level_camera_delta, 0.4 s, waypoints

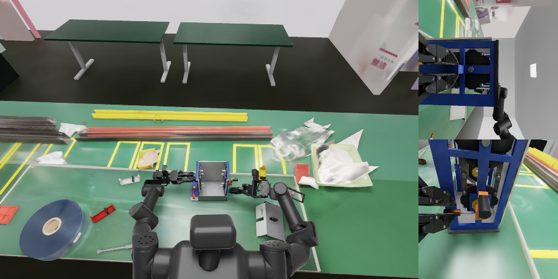R 158 1211 569, -69 67 26, 70 72 1, 14. L -86 1132 632, 100 -5 0, 0 0 -100, 18. Camera 1324, 1 77 64, 100 -1 0

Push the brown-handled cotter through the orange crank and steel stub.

R500500509500500500486 L500510496498501502485
